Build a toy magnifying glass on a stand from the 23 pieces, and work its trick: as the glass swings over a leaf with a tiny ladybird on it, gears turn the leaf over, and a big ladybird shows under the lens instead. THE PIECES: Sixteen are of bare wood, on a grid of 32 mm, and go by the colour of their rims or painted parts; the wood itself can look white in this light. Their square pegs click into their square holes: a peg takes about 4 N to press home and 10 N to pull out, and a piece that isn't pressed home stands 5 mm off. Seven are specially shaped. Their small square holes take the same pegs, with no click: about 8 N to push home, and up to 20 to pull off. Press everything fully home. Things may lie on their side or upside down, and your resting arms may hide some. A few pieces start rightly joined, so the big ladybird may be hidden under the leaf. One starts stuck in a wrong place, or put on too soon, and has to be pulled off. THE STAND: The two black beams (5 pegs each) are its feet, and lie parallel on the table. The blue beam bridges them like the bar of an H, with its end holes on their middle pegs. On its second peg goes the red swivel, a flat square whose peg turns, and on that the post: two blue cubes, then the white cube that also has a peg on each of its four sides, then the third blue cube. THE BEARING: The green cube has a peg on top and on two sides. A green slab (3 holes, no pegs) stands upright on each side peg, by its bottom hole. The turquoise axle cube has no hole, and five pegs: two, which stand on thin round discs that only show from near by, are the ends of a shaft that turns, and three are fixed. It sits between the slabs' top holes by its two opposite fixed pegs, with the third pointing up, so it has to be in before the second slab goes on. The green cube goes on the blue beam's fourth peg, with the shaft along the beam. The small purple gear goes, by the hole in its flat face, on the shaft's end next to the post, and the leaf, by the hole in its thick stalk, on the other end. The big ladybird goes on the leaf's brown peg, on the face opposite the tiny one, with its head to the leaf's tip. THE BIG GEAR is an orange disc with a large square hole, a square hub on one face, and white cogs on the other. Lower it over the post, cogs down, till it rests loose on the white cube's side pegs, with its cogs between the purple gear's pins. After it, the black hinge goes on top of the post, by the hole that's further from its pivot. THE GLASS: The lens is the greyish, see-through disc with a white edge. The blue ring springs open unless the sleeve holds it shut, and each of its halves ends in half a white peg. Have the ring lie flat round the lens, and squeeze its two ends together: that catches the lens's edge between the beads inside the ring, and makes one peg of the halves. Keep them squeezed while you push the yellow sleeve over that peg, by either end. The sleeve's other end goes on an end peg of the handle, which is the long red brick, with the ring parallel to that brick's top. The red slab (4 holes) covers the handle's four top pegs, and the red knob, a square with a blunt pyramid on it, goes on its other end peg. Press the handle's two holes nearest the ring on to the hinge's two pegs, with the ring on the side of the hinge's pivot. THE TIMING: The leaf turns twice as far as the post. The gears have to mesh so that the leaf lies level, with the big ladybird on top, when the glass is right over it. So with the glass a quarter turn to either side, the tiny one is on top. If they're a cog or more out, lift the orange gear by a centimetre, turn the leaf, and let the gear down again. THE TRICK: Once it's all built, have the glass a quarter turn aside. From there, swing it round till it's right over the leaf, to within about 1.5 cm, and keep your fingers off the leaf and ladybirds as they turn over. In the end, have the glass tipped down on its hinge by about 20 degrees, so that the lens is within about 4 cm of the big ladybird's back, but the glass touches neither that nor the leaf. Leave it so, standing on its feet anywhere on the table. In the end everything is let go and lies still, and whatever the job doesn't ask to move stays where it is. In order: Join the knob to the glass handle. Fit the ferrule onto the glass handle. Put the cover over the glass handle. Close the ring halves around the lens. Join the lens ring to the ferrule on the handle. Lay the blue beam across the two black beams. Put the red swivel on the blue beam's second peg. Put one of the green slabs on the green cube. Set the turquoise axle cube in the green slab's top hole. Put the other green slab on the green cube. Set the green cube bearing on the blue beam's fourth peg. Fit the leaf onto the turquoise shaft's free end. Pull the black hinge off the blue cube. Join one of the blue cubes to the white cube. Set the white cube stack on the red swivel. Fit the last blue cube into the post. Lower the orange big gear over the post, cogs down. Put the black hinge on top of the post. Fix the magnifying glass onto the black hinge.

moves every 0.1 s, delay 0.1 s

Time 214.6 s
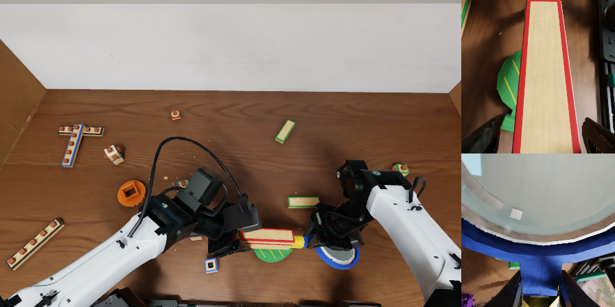C561 R546666276454586479505478403023 L509657277571569487506476403056

R501498502 L477474504503500498500
R501498502 L474467505504501497500
R500498502 L481472506504503497500
R500498502 L487481504504505497500
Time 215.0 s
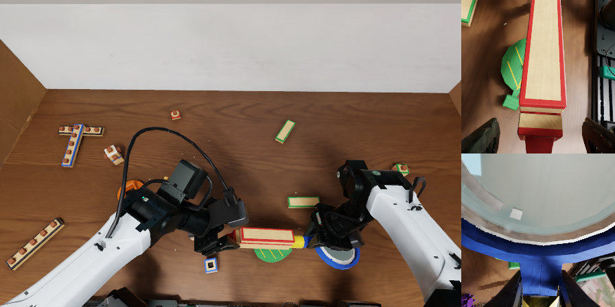C561 R546666276454586479505478403023 L501650278570570488510473404056

R500498502 L494490502503505498500
R500498502 L498495500503504498500
R500498503 L500497500502503499500
R501498502
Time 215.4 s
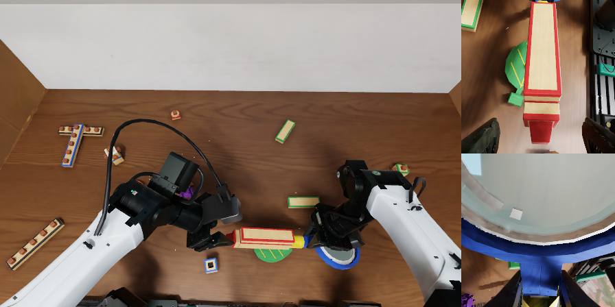C561 R546666276454586479505478403023 L499647278571569487507475403056

R501498502
R500498502
R500499502
R500498502
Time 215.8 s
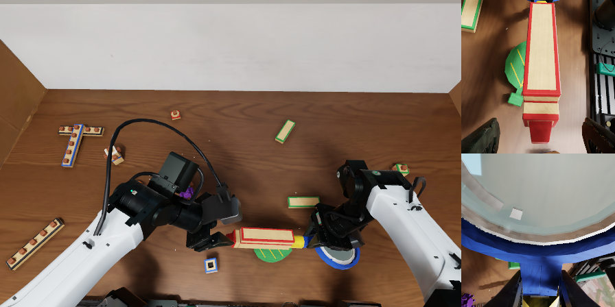C561 R546666276454586479505478403023 L499646278571569487506476403056

R500498502
R500498502
R501499502
R501498502
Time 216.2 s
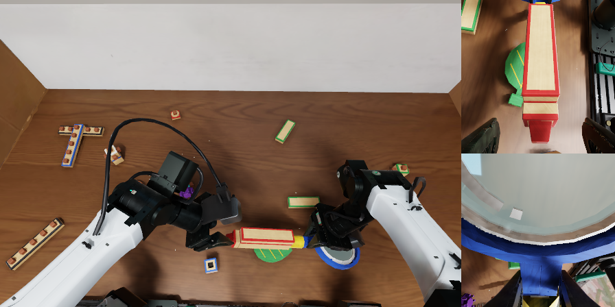C561 R546666276454586479505478403024 L499646278571569487505477403056

R500498502
R500499502
R500498502
R508495504502499499490 L492502504500498501500
R516491507504499499490 L484503508500495502500
R532489512506497498490 L470505514500492503505
R545489515508495497490 L461506518500490504505
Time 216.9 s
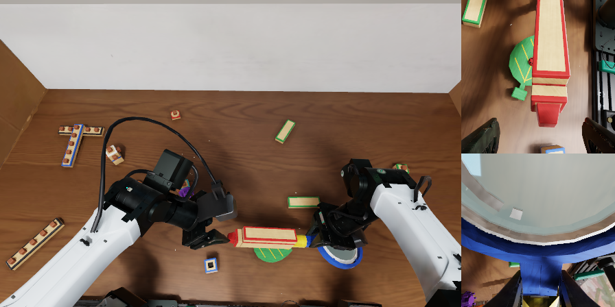C561 R548664277453586479504479402024 L496647280571570489510474404057

R556491519510491495490 L452510523500488505505
R563493521511488494490 L447513526500487506500
R566498523512485492490 L444513527501487507500
R567502523513483491490 L443512527502488508500
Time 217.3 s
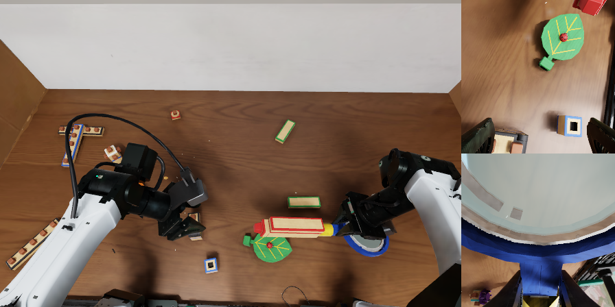C561 R566661283456589486506487401024 L479650289569573498529471409063

R564511523512481489490 L442512527502488508500
R563517525511481488490 L441513526501488509500
R553529525509480487490 L440514524500488509500
R545536524507481487490 L440513524500487510500
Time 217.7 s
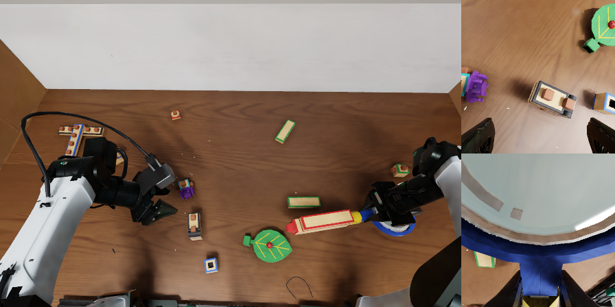C561 R586665293467594493519500402024 L460652299564576511547472416063

R525540514503484490490 L440513524500487510500
R512542504499488493490 L440513524499486510500
R503535495497492496490 L439514524498486510500
R499530489495495498490 L439514525498485510500
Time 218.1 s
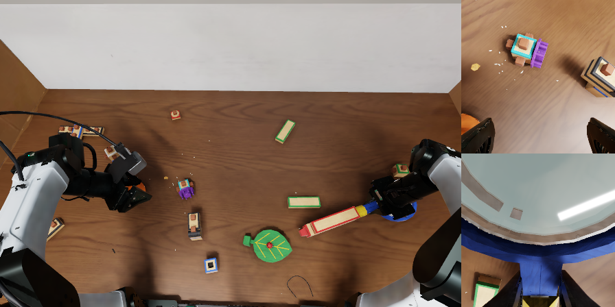C561 R594677300476597496533504406024 L440655309556580521563475426063

R498519490496497499490 L438514525497485510500
R499511492497498498490 L439514524496484509500
R499508492497499499490 L438514525496483509500
R499507493497499499490 L438514524496481509500
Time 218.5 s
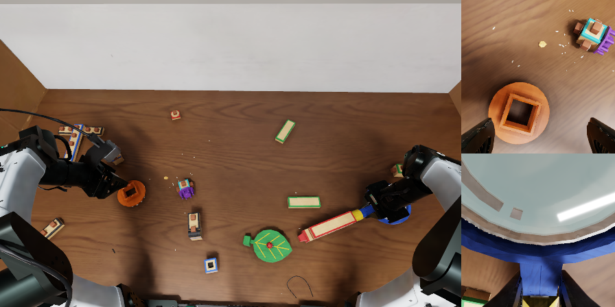C561 R594681299476597494535503406024 L423658317547584528574480436063

R499506493497499499490 L438514524495481509500
R500507493497499498490 L438514523495480508500
R500507493497499498490 L438515523495480508500
R500507492497499498490 L438515522494479507500
